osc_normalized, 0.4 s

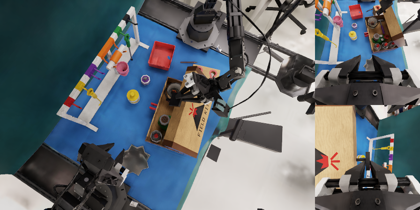R -94 -5 266, 60 59 -54, 60 12 79, 11. L 0 253 280, 0 -71 -70, -100 -1 1, 33. Camera -118 201 891, 12 -22 -97, -87 -49 0

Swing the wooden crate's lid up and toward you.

[-0.245, -0.050, 0.093, 0.055, -0.274, -0.002, 1.00, 0.000, 0.000, 0.000, 0.000, 0.000, 0.000, -0.01]
